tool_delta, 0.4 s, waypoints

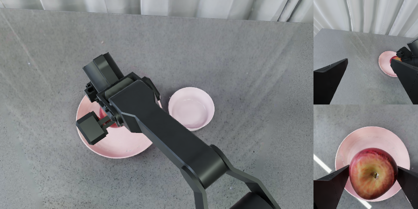R -98 682 295, -24 91 33, 80 -1 60, 77. L -298 402 162, -7 63 77, 100 0 9, 86. Camera 785, 0 91 42, 100 0 0

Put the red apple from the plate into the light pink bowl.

R451629475488501527490 L500500500500500500500
